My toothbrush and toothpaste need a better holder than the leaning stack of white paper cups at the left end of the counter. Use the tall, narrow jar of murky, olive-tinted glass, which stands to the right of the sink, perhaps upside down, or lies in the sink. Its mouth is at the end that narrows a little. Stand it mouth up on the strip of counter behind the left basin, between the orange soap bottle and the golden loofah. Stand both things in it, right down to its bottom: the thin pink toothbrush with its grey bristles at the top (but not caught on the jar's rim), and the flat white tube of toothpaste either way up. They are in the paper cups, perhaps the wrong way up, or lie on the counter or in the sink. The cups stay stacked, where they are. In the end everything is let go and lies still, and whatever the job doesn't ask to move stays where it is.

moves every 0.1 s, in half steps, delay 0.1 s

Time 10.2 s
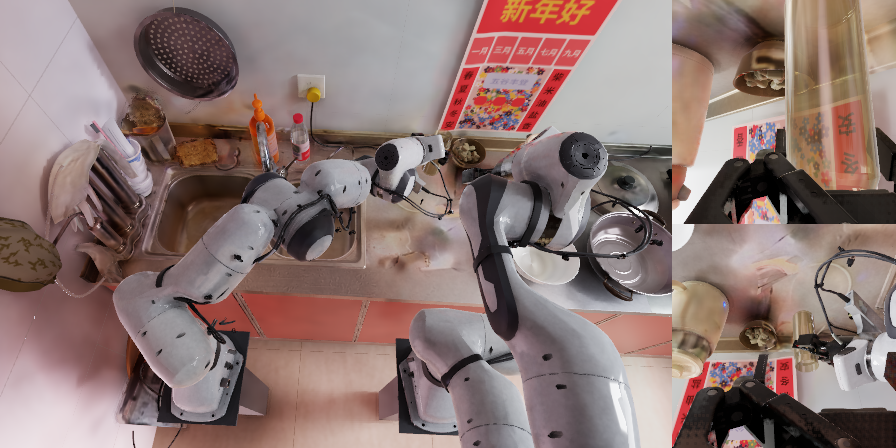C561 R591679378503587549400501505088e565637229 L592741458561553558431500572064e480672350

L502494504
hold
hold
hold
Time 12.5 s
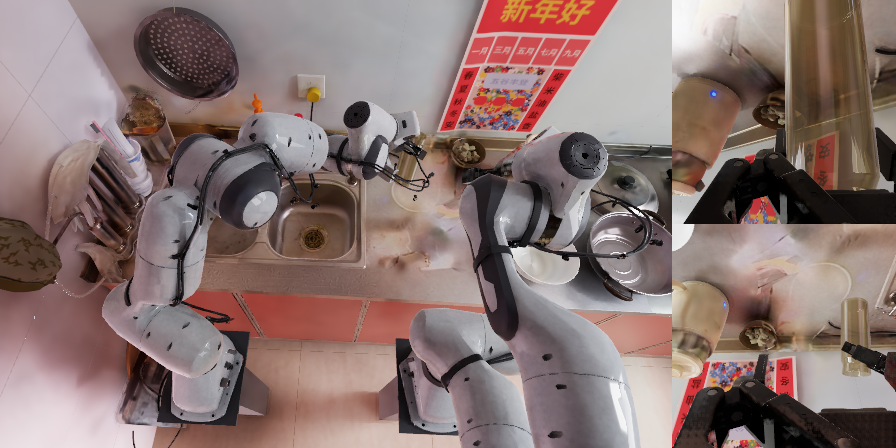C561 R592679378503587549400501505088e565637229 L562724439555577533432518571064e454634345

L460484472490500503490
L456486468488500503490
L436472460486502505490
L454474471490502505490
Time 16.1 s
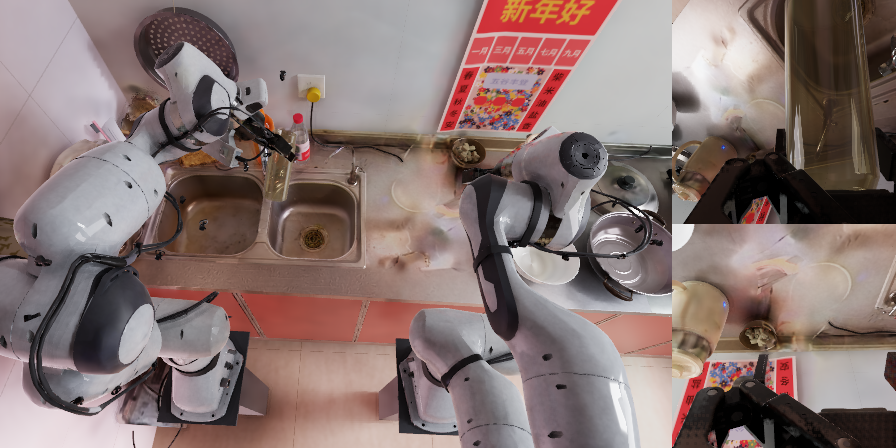C561 R592679378503587549400501505088e565637229 L469688403548587510429532563064e422611280

L458500498504498498490
L444504505508496498490
L424504504508494498490
L454502499
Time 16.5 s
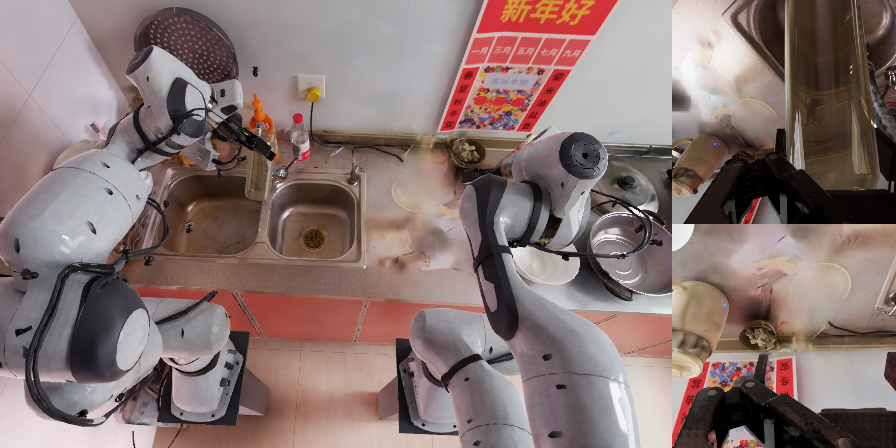C561 R592679378503587549400501505088e565637229 L457688404548586515428529563064e421611276

L463508510506498498490
L449516519510496495490
L431522524512494495490
L461514512508498496490
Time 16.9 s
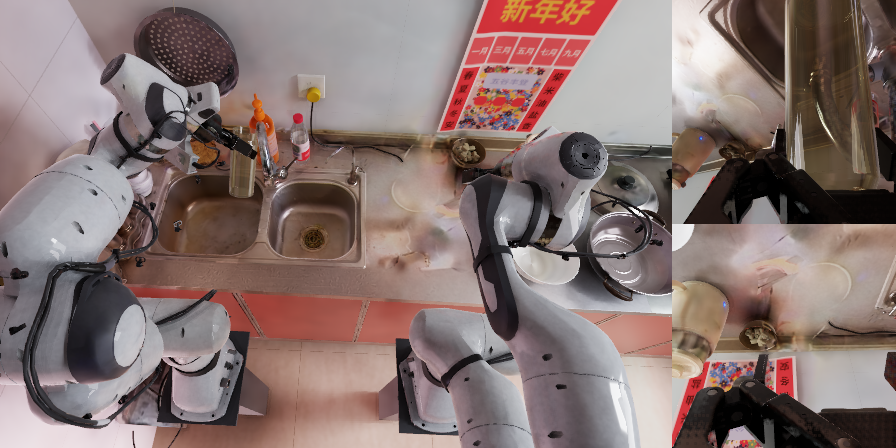C561 R592679378503587549400501505088e565637229 L446691407549585522427526563064e420612276

L471516522508498498490
L462524532512496495490
L446536539514494495490
L469524522508496496490
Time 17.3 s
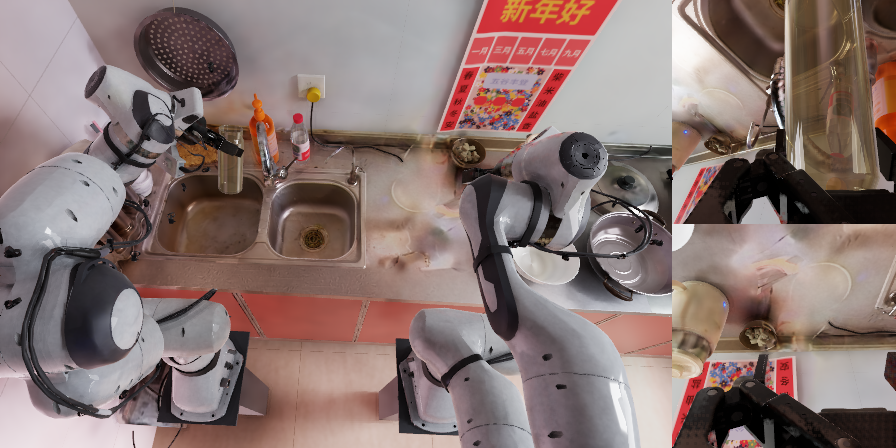C561 R592679378503587549400501505088e565637229 L437695413549582530426522563064e418611279

L479522525508496496490
L472528538512496495490
L459544548516494495490
L478530529510496495490
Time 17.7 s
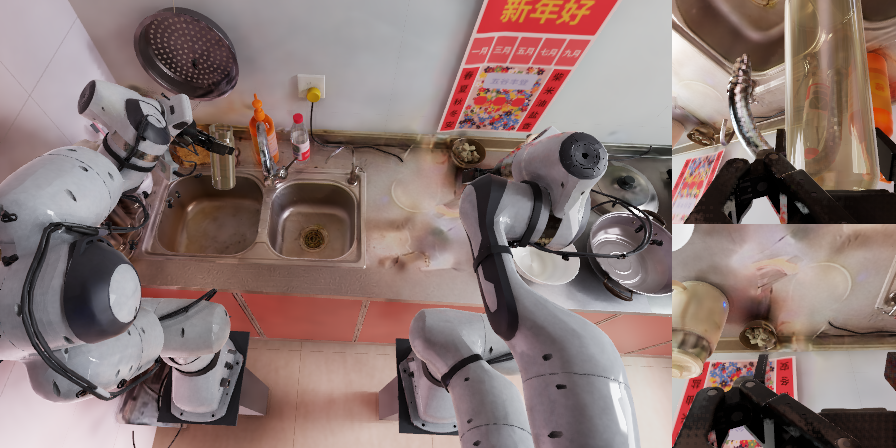C561 R592679378503587549400501505088e565637229 L430702421549578537424518563064e417610285

L486522531510496495490
L476528539512496495490
L467548552514496497490
L482532535508496498490
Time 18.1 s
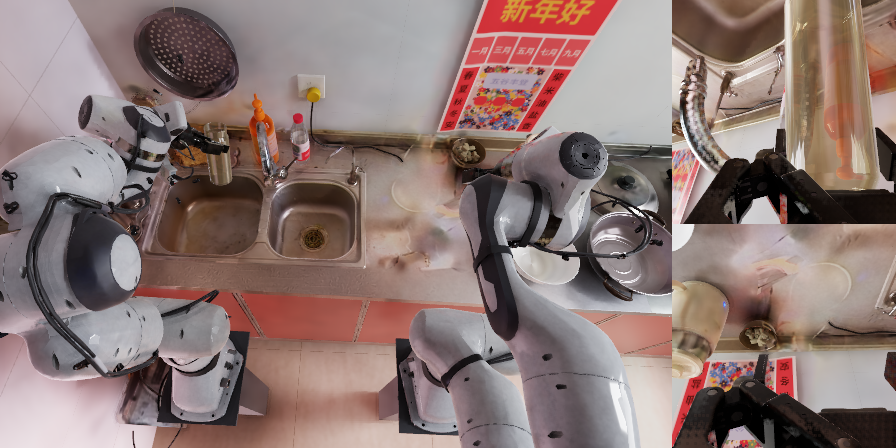C561 R592679378503587549400501505088e565637229 L425709428550574545423514563064e416609295

L488524535510496495490
L482530539512496495490
L473552552514494497490
L486534537508496498490
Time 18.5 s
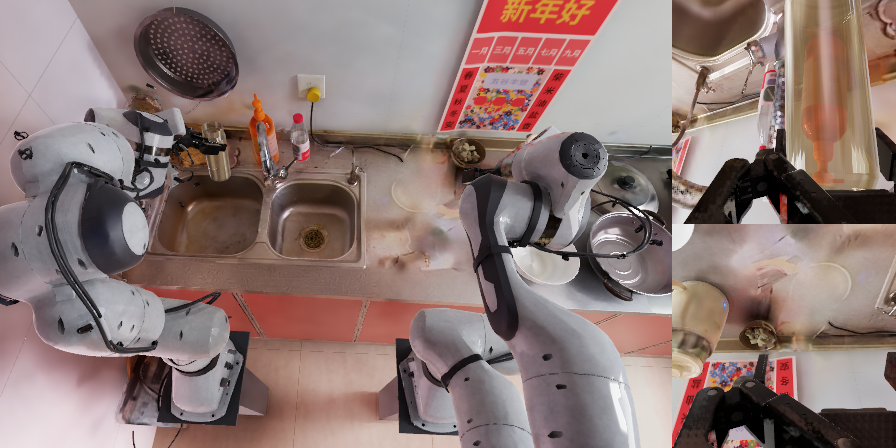C561 R592679378503587549400501505088e565637229 L420716437549570551422510562064e416609306

L490524535510496495490
L486530539512496495490
L481550553514494497490
L490536539508496498490
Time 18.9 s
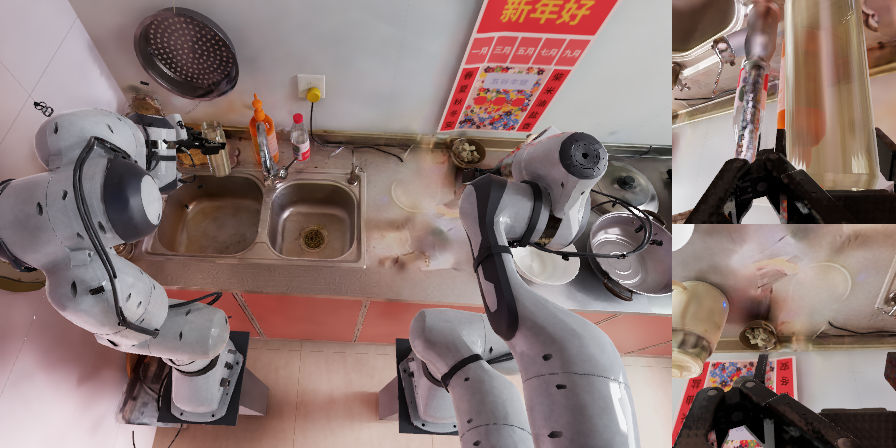C561 R592679378503587549400501505088e565637229 L418724445549565558420507560064e417612318

L492526537508496496490
L488530541512496495490
L483550553514496497490
L490536537508496498490
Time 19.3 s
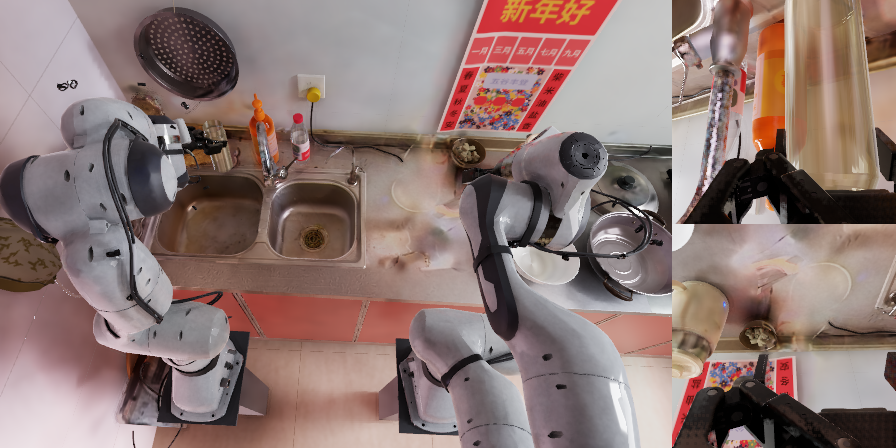C561 R592679378503587549400501505088e565637229 L415732454549560563419503559064e418616330

L492524537508496498490
L492528542510496497490
L491548551512496497490
L494532530506496498490
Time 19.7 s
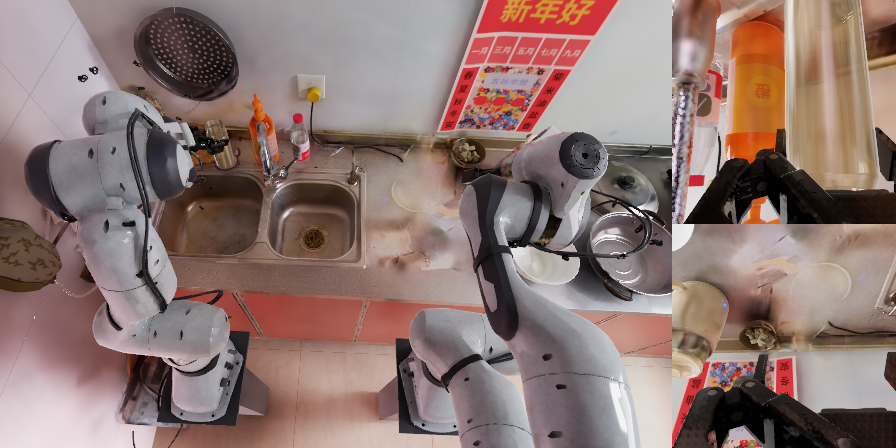C561 R592679378503587549400501505088e565637229 L414739463548556567419500558064e418621340

L503510522
L509506522502498498490
L510520528
L503522524502498500490
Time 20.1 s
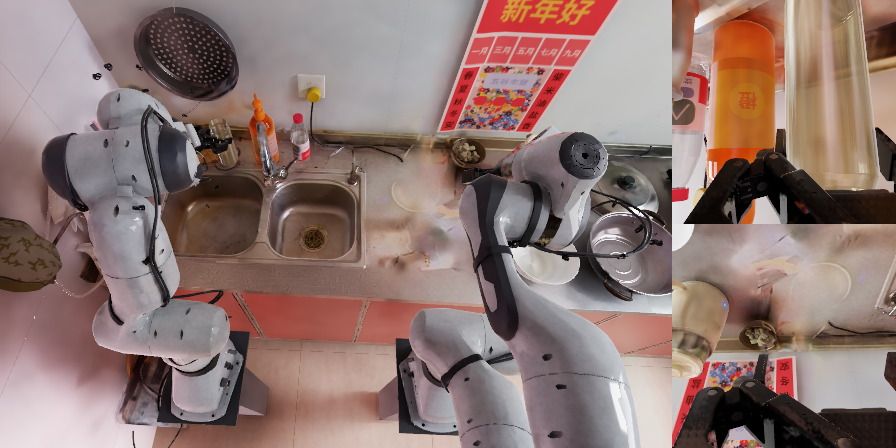C561 R592679378503587549400501505088e565637229 L416743468548554569418500557064e419625346

L501504512
L504500508
L506504508
L507508512
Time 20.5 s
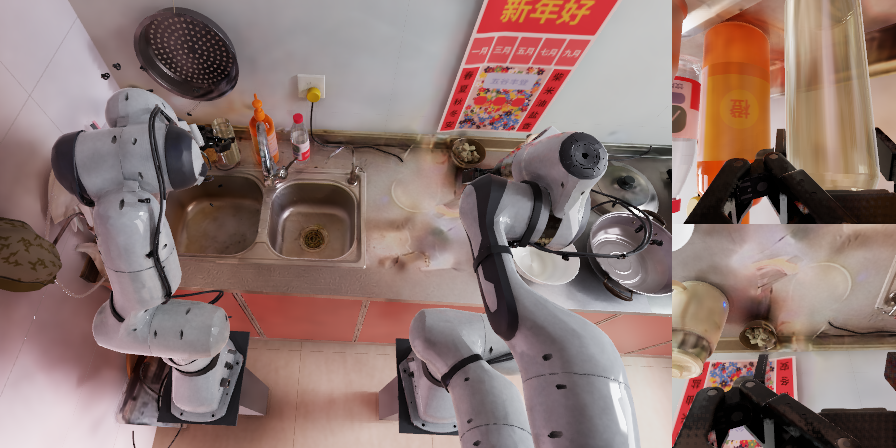C561 R592679378503587549400501505088e565637229 L417744470548554569418500557064e420628349

L505508512
L505506510
L505506510
L502504506
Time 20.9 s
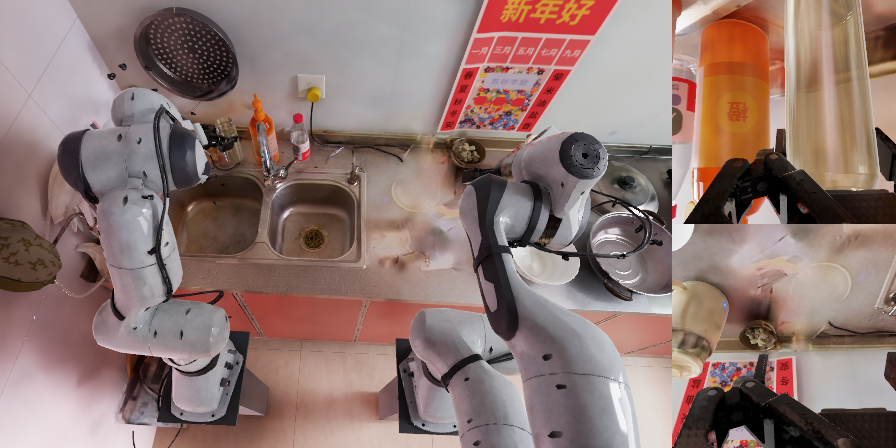C561 R592679378503587549400501505088e565637229 L418745473548554569418500557064e420629351

hold
hold
hold
hold
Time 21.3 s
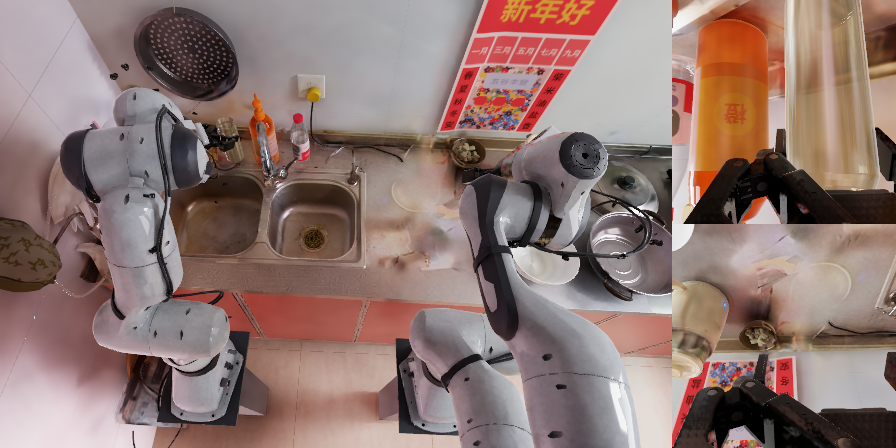C561 R592679378503587549400501505088e565637229 L418745473548554569418500557064e420630351

hold
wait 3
L500504500
L500506500
L500508500
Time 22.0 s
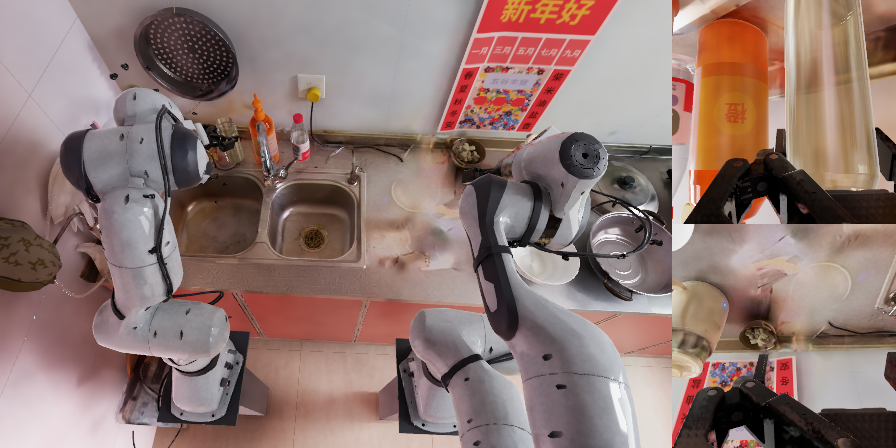C561 R592679378503587549400501505088e565637229 L418746473548554570418500557064e420630351

L500510502
L500510502
L500510502
L500508504
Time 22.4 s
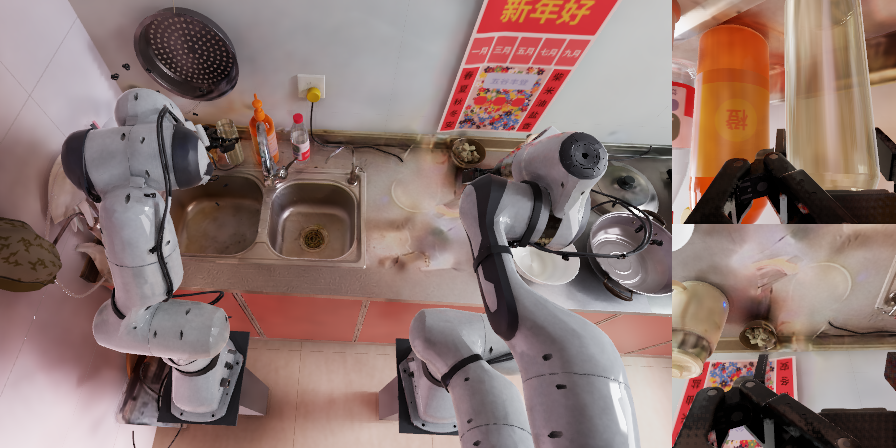C561 R592679378503587549400501505088e565637229 L418747472548554569417500556064e420630352

L500508504
L498508504
L498510502
L500510502
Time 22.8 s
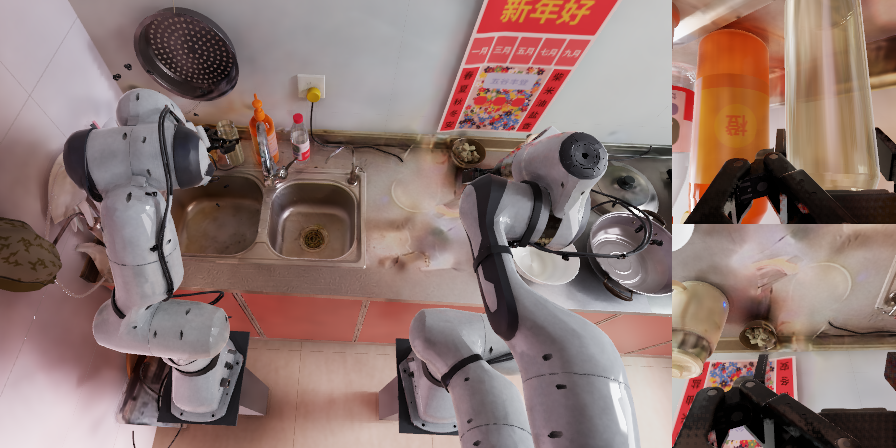C561 R592679378503587549400501505088e565637229 L418749472548554569417500556064e421631353

L500508504
L500508504
L498508504
L498512502
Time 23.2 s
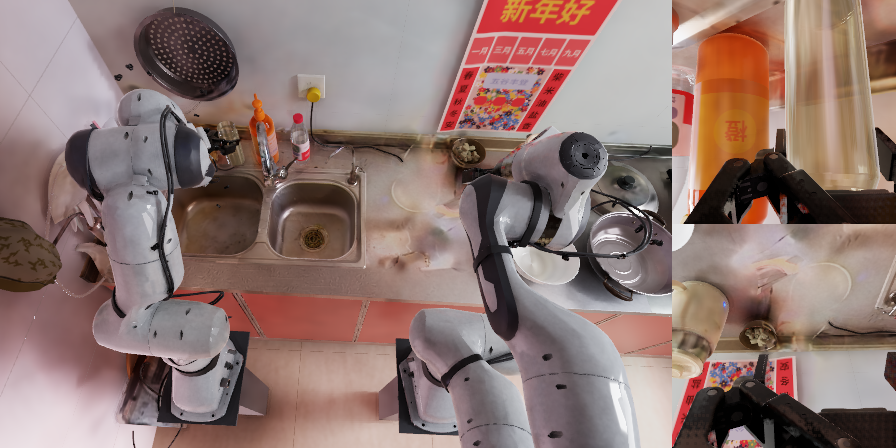C561 R592679378503587549400501505088e565637229 L418750473548554570417500556064e421631353

L498514502
L498514500
L498514500
L500500500
